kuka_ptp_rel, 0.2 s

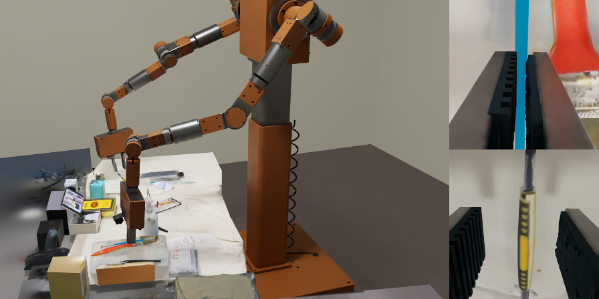R joints 159 -92 -119 11 30 65 72, 572 -285 58, -9 0 -100, -96 -25 9, 32. L joints -128 -86 114 -40 -17 71 -15, 620 402 94, 9 0 -100, 4 -100 1, 4. Torso joints 222. Base. Camera 773 1802 887, -29 -89 -34, -95 31 0

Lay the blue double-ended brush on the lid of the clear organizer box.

L: PTP_REL {A1 0.35, A2 0.49, A3 2.09, A4 1.32, A5 -1.12, A6 -1.87, A7 -1.47}
L: GRIP(0.0)
